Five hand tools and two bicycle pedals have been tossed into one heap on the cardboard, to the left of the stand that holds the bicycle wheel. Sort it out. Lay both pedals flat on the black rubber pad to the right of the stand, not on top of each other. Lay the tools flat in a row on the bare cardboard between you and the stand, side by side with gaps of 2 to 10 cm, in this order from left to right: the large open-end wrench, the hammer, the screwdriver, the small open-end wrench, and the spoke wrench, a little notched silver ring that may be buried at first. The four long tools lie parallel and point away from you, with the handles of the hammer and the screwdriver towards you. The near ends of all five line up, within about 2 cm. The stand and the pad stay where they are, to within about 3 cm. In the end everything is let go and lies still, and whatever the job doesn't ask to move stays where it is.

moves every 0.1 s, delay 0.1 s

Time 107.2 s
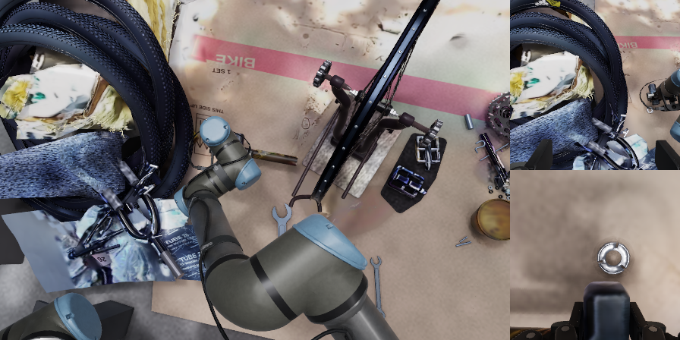C576 R449786322498600500402498520039 L361617287514587548597499474087

R511484455500518501490
R514482447499520500490
R518480440499521500490
R522478436499522500490
R527477432499523500490
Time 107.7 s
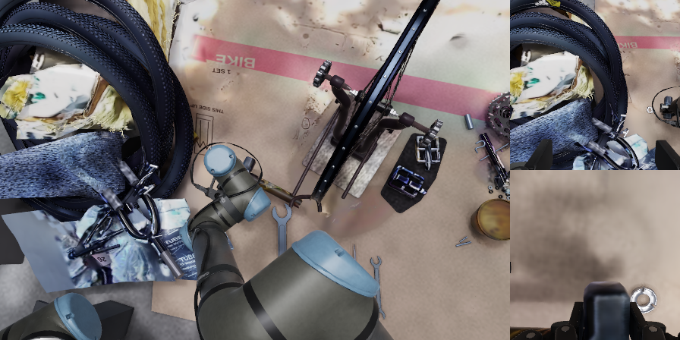C576 R455778299498600500412498548039 L361617287514587548597499474087

R530477431499523500490
R533478430499523500490
R534479433500521500490
R533480438500520500490
R532483445500517500490
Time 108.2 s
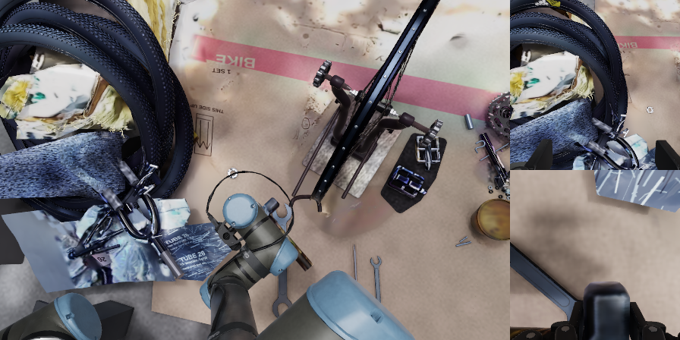C576 R470768268498600500435499576039 L361617287514587548597499474087

R528486454499514500490
R522490465499510500490
R513494479499506500490
R506498490
R501500497
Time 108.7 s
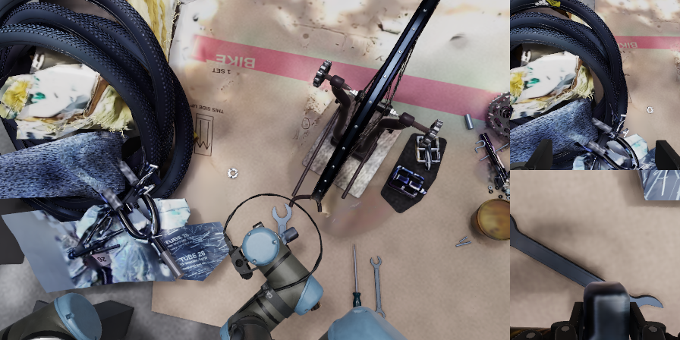C576 R480762251498600500449499586039 L361617287514587548597499474087

hold
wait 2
R509510500500505500490
R531531500500515499490
R560557497500528498490
R578571490499536498490
